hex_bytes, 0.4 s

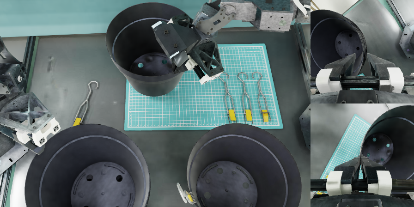R 40 558 372, -40 92 -3, -50 -19 84, 1. L -241 511 175, 2 93 -36, -85 21 49, 27. Camera 767, -2 89 45, 100 2 0

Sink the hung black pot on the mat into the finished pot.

80B8047F7800800800FFF800800800800800800801
